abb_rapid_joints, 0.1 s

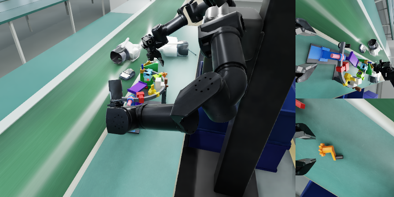R joints -47 -60 75 -89 -162 7 -90, 336 -361 96, -38 -15 -91, -72 -58 39, 45. L joints 25 75 -3 -105 42 -1 -49, 359 301 201, 26 -79 -55, -94 -33 3, 64. Camera 52 989 788, 21 -79 -57, -97 -26 0
T_ROB_R: MoveAbsJ [-46.9,-59.9,75.2,-89.1,-161.5,7.2,-89.8], vmax, fine, tool0;
T_ROB_R: g_MoveTo 45.5;
T_ROB_L: MoveAbsJ [25.3,75.4,-2.5,-104.5,41.9,-1.2,-49.4], vmax, fine, tool0;
T_ROB_L: g_MoveTo 63.7;

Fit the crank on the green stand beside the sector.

T_ROB_R: MoveAbsJ [-54.8,-54.8,86.6,-81.0,-160.5,10.8,-90.0], vmax, fine, tool0;
T_ROB_R: g_MoveTo 46.6;
T_ROB_L: g_MoveTo 63.5;
